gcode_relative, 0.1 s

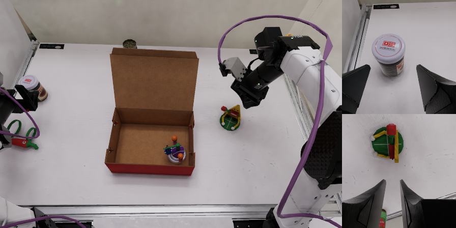R 384 -274 129, 15 22 -96, 86 -51 1, 24. L 435 476 104, 99 -3 -16, -3 -100 0, 79. Camera -1 5 702, 51 -4 -86, -2 -100 4

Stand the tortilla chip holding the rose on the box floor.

T1 G91 G1 X0.4 Y0.9 Z-2.9 A0.2 B0.0 C-0.1 S24.2
T2 G91 G1 X2.1 Y0.7 Z-1.5 A0.0 B0.0 C0.0 S79.4
